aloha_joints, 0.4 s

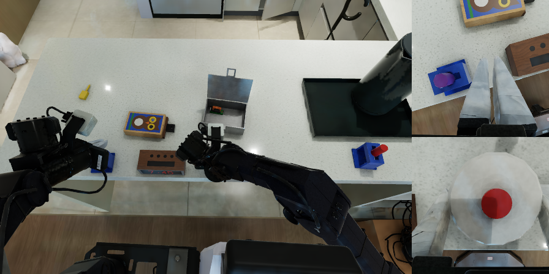R joints 57 142 -112 40 -28 52, 328 62 35, 50 2 -87, 3 -100 0, 74. L joints 14 76 -44 15 -20 23, 289 338 172, 64 -18 -74, -28 -96 -1, 3. Camera 72 74 691, 43 2 -90, 4 -100 0
[0.244, 1.333, -0.776, 0.267, -0.347, 0.402, 0.03, 1.002, 2.480, -1.955, 0.703, -0.483, 0.900, 0.75]

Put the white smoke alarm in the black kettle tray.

[0.207, 1.348, -0.811, 0.319, -0.311, 0.434, 0.19, 1.004, 2.476, -2.017, 0.773, -0.486, 0.899, 0.34]
